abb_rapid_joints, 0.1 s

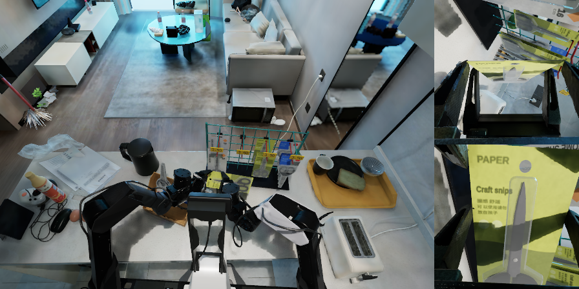R joints 51 111 -49 -53 -33 -72, 392 -21 240, 87 28 -41, 47 -17 86, 82. L joints -42 103 -50 -38 6 -89, 390 30 251, 66 -57 -48, 48 -17 86, 83. Camera -43 -19 1051, 62 2 -79, 6 -100 1
T_ROB_R: MoveAbsJ [50.8,111.4,-49.2,-53.4,-33.4,-71.9], vmax, fine, tool0;
T_ROB_R: g_MoveTo 82.4;
T_ROB_L: MoveAbsJ [-41.9,102.8,-50.0,-37.7,5.6,-89.3], vmax, fine, tool0;
T_ROB_L: g_MoveTo 82.6;

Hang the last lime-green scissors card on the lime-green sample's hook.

T_ROB_R: MoveAbsJ [50.8,111.5,-49.2,-53.6,-33.4,-71.9], vmax, fine, tool0;
T_ROB_R: g_MoveTo 41.5;
T_ROB_L: MoveAbsJ [-41.9,102.8,-50.0,-37.7,5.7,-89.3], vmax, fine, tool0;
T_ROB_L: g_MoveTo 48.3;
